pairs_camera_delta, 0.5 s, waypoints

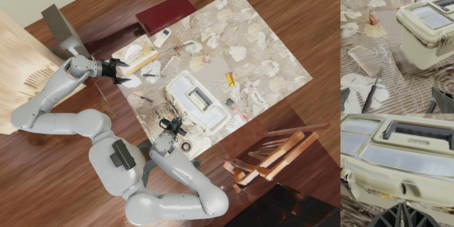R 56 24 1020, 43 -55 72, 84 53 -10, 0. L -233 -224 1025, 79 -4 61, 21 96 -20, 78. Camera 1213, 0 -19 -98

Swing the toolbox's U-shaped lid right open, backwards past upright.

R: position x=+24 y=-17 z=+42 rotation rx=+6.8 ry=+4.6 rz=-0.4
